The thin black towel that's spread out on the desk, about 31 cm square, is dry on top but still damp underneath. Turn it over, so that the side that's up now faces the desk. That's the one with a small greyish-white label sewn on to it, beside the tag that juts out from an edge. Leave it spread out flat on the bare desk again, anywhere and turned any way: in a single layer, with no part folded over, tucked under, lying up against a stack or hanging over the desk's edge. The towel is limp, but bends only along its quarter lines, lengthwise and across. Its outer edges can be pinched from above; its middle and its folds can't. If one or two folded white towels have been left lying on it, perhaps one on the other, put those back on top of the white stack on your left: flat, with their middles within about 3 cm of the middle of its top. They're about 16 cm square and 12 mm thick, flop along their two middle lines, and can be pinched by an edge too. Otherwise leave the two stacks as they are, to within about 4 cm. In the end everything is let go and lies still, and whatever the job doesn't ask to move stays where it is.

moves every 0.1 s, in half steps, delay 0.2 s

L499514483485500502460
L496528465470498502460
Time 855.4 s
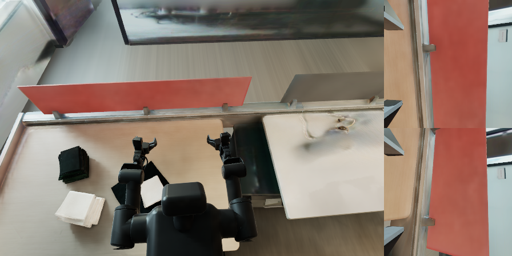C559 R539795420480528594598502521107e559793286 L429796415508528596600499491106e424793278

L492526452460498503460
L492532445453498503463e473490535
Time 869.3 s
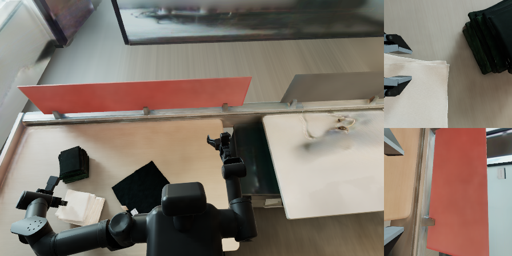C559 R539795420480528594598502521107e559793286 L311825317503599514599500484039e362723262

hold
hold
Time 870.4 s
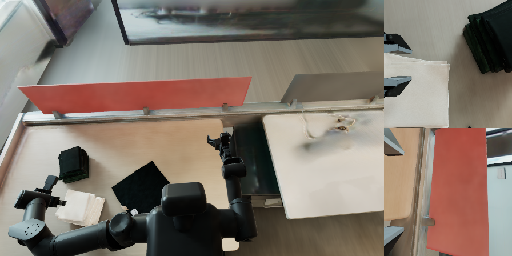C559 R539795420480528594598502521107e559793286 L312820316503599513599499485040e363722259

L618482509503462499500
L635496508500462500500
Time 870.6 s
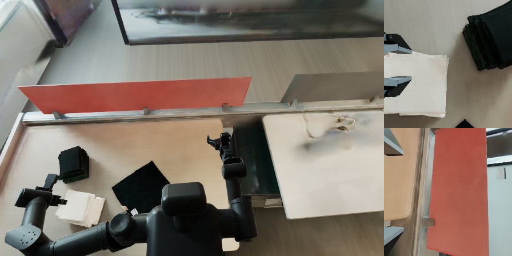C559 R539795420480528594598502521107e559793286 L318815316501599513600500492040e364720254

L636498506500462500500
L636502506501462498500e518560464
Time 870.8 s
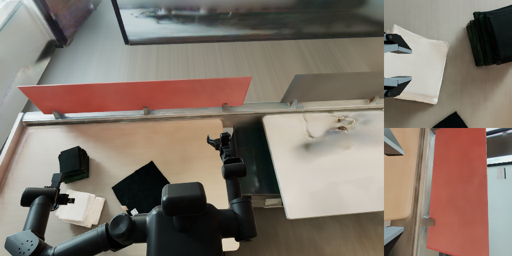C559 R539795420480528594598502521107e559793286 L330814316499599513600500507040e365721249

L640506504503460499500e520550461
L650522503501456498500e521538459
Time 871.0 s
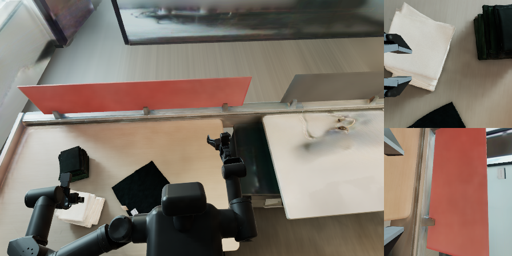C559 R539795420480528594598502521107e559793286 L343814317497599513598501520040e366725246

L657538496498454499500e521530464
L652564488495456497500
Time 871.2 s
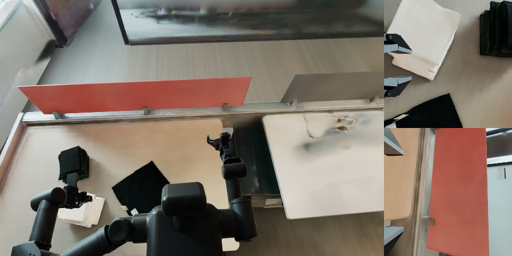C559 R539795420480528594598502521107e559793286 L354814318494599514595501532040e368729242

L637580485496466495500
L606582489498474496500
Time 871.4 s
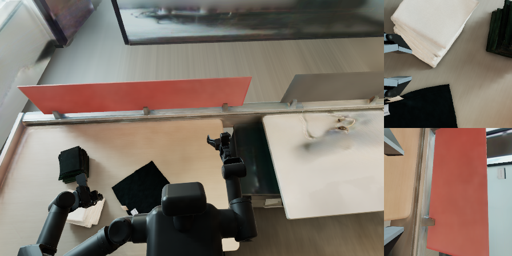C559 R539795420480528594598502521107e559793286 L368818319491599513588501548040e370732240

L594580491498480496500
L567576491497490498500
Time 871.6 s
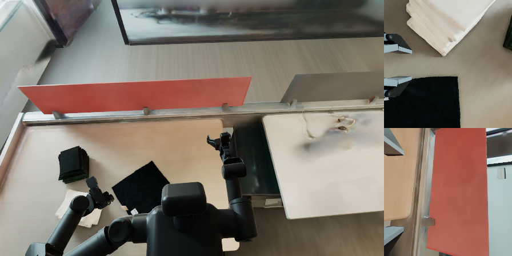C559 R539795420480528594598502521107e559793286 L380826318491599512581501558040e370735239

L550574492e495528535
L526556493e498526525
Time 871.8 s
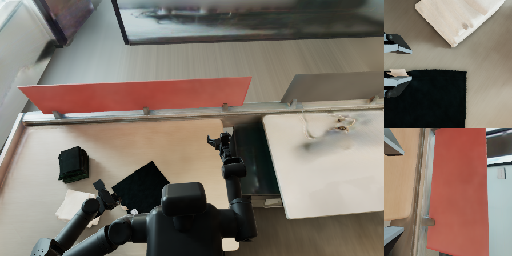C559 R539795420480528594598502521107e559793286 L388834318491599511577500563040e370737242

L515540495
L506520499
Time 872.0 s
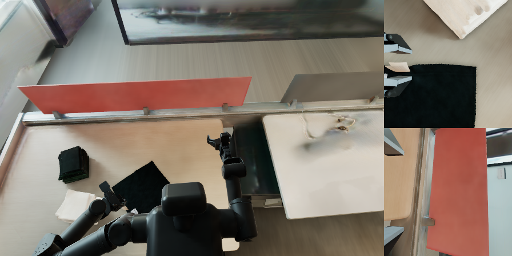C559 R539795420480528594598502521107e559793286 L392841317491599510577500563040e369740245

L501508498
L497502498
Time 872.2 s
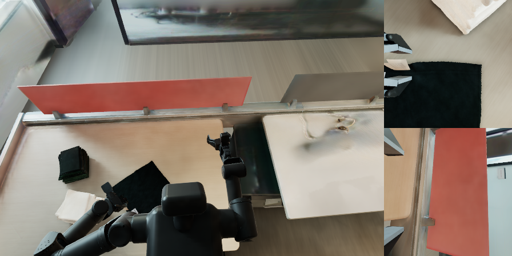C559 R539795420480528594598502521107e559793286 L394844317492599510577500563040e369741247

L497502498
L497502498
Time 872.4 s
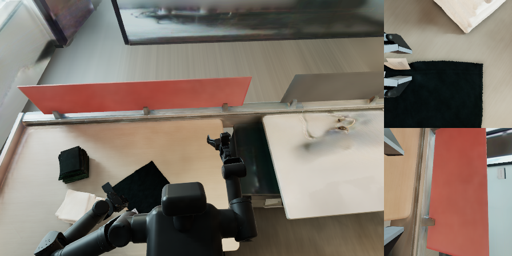C559 R539795420480528594598502521107e559793286 L394844317492599510577500563040e369742247

L497502498
L497502498
hold
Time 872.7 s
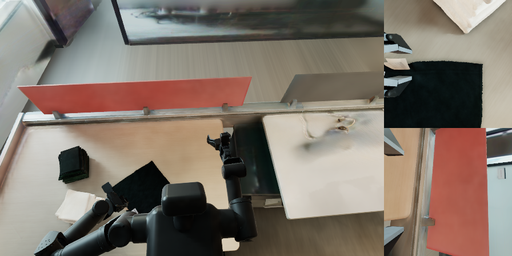C559 R539795420480528594598502521107e559793286 L394844317491599510577500563040e369742247

hold
hold
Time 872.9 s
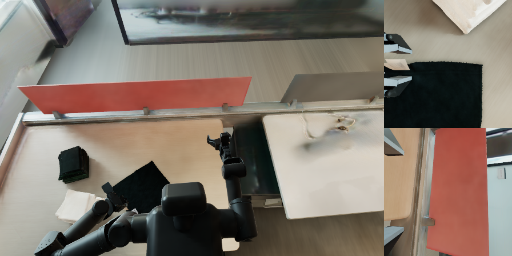C559 R539795420480528594598502521107e559793286 L393844317491599510577500563040e369742247

hold
L504506498
L506512499500498500500
L506510502
L507508504
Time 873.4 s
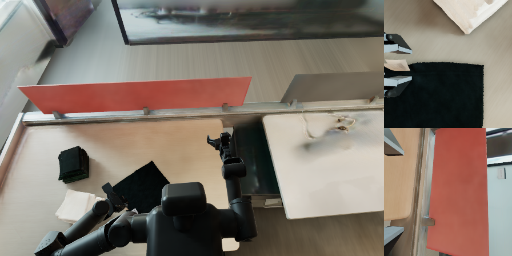C559 R539795420480528594598502521107e559793286 L394845316491599510577501564040e369742248

L507510504502498501500
L505510503
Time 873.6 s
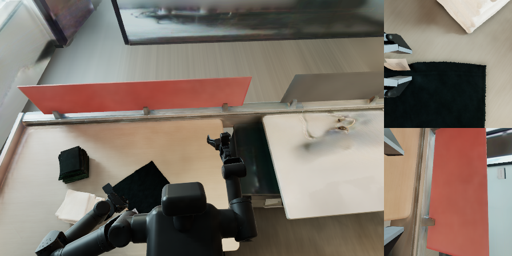C559 R539795420480528594598502521107e559793286 L394846316491599509577501564040e369742248

L503510502
L502510504
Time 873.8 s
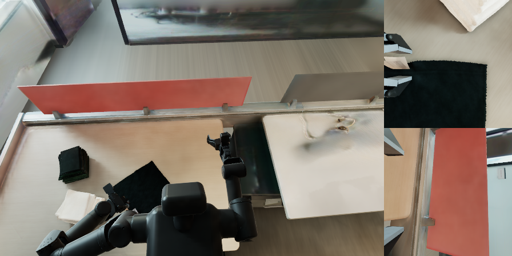C559 R539795420480528594598502521107e559793286 L395847316491599510576501565040e369743249

L502510504
L501510503
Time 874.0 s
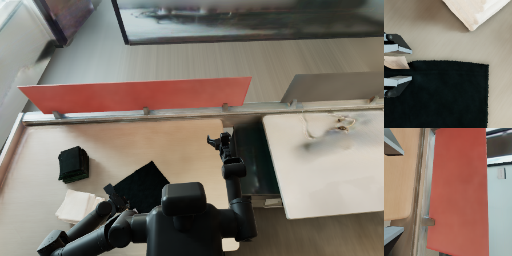C559 R539795420480528594598502521107e559793286 L395848316490599510576501565040e369744249

L500510504
L500510504
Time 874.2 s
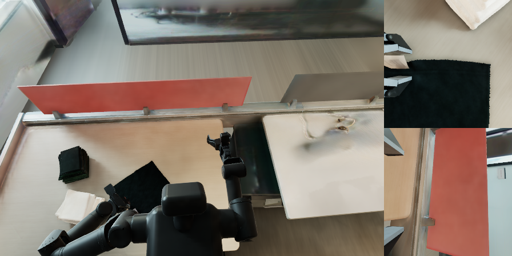C559 R539795420480528594598502521107e559793286 L395850316490599510576501565040e369745249

L500500500
L500500500
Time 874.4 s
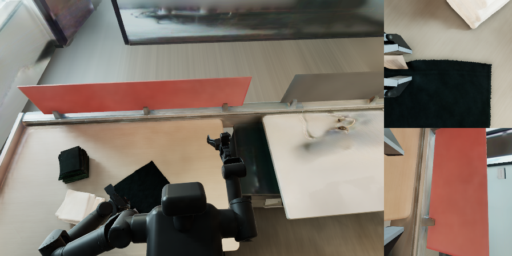C559 R539795420480528594598502521107e559793286 L395850316490599510576501565040e369745250

hold
hold
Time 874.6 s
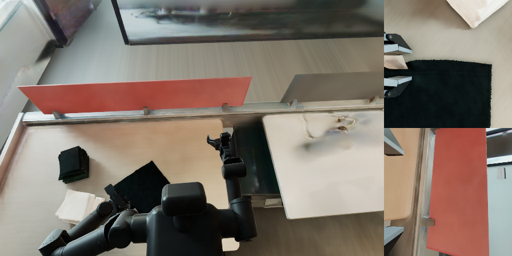C559 R539795420480528594598502521107e559793286 L395851317490599510576501565041e369745250

L500500500500500500460
L500500500500500500460
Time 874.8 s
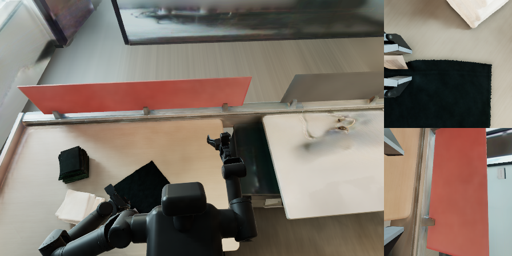C559 R539795420480528594598502521107e559793286 L395851317490599510576501565041e369745250

L498502496499500502470
L500502496498500499483
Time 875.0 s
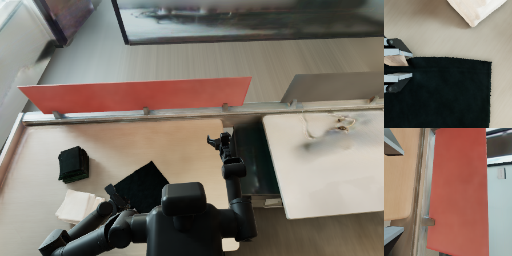C559 R539795420480528594598502521107e559793286 L395850317490599511576500565023e369745250

L503500495498500499491
L502498497498500499491
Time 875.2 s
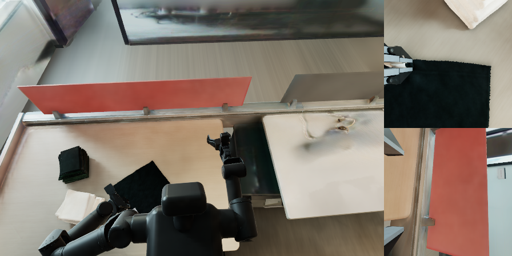C559 R539795420480528594598502521107e559793286 L395850317490599510576501565009e369745250

L502500497500500500491
hold
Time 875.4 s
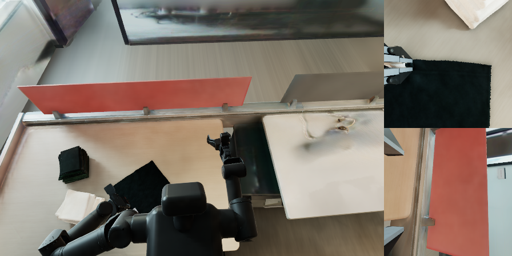C559 R539795420480528594598502521107e559793286 L395850317490599510576501565009e369745250

hold
hold
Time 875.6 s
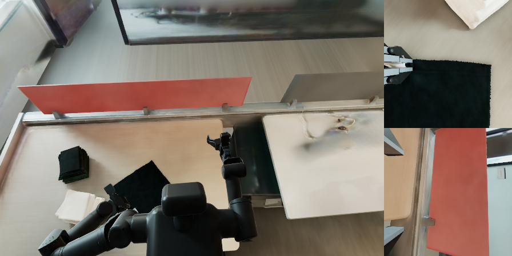C559 R539795420480528594598502521107e559793286 L395850317490599510576501565009e369745250

hold
L499480502
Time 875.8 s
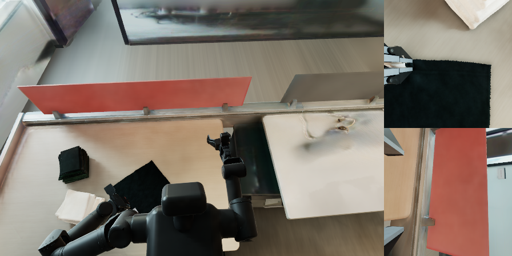C559 R539795420480528594598502521107e559793286 L395850317490599510576501565009e369745249

L494462506
L488432516
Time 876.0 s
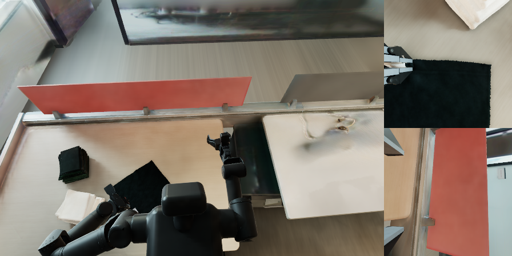C559 R539795420480528594598502521107e559793286 L395849316490599510576501565009e369744249

L483414520
L479396525
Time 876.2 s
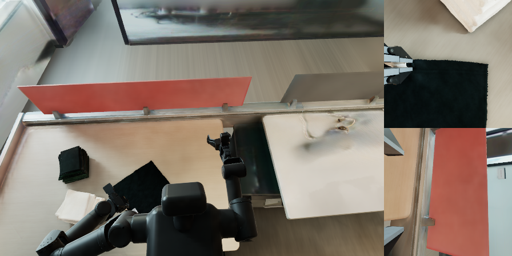C559 R539795420480528594598502521107e559793286 L395847316491599509576501565009e369743249

L477386525
L475380529
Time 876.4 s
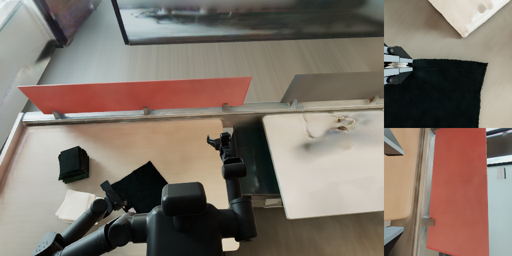C559 R539795420480528594598502521107e559793286 L393836318491599509576501565009e369740245

L473380531
L473380531
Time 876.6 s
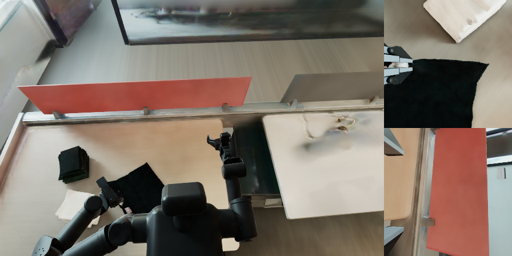C559 R539795420480528594598502521107e559793286 L391824320491599508576501565009e370738242

L475380529
L477390525
